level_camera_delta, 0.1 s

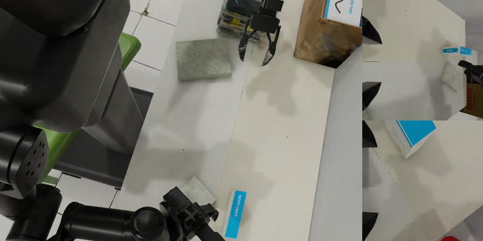R 61 934 -75, 26 92 -28, -73 0 -68, 91. L 227 838 435, -20 58 -79, -96 3 27, 59. Camera 969, 0 96 28, 100 0 0

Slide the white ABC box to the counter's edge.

R499527500500500500501 L500500500500500500501
